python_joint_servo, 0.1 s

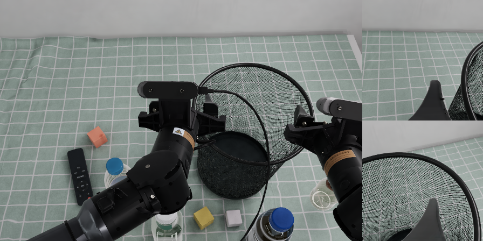R joints 29 59 -55 -50 42 69, 326 -231 314, 89 -8 -44, -15 -98 -12, 61. L joints -59 95 -87 58 50 -78, 366 -9 310, 87 -19 -45, -16 -98 10, 61. Camera 15 15 813, 53 -2 -85, -3 -100 0
right.servo_j([0.507, 1.028, -0.953, -0.877, 0.726, 1.204])
right.gripper.move(0.061)
left.servo_j([-1.031, 1.650, -1.525, 1.018, 0.869, -1.355])
left.gripper.move(0.061)

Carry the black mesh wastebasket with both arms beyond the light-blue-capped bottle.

right.servo_j([0.510, 1.049, -0.971, -0.882, 0.742, 1.194])
right.gripper.move(0.060)
left.servo_j([-1.040, 1.670, -1.547, 1.024, 0.881, -1.358])
left.gripper.move(0.060)
